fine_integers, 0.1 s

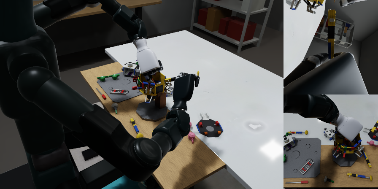R 532 -209 264, 74 66 -7, -16 28 95, 11, tips -31 66 212, -23 95 206, -28 67 143, -46 80 131, -69 90 130. L 471 -51 179, 22 -12 -97, -43 -90 2, 27, tips 7 70 218, 1 117 214, 16 74 153, 34 84 140, 58 94 142. Camera -34 -789 747, 42 69 -58, 85 -52 -1
53213,-20936,26409,4858,18087,14622,1057,-3121,6605,21239,-2275,9511,20553,-2794,6680,14322,-4578,7993,13078,-6918,8965,12999,47102,-5103,17887,29716,-6707,3772,2721,675,6957,21839,148,11687,21376,1566,7352,15290,3416,8419,14047,5816,9419,14215

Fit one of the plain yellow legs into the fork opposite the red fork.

55516,-19407,24767,5847,17262,15448,0,-3120,6603,21240,-2276,9503,20550,-2789,6683,14315,-4578,7993,13078,-6918,8965,12999,47326,-5108,17996,29709,-6665,3864,0,722,6952,21837,149,11679,21375,1566,7352,15289,3416,8419,14047,5816,9419,14215
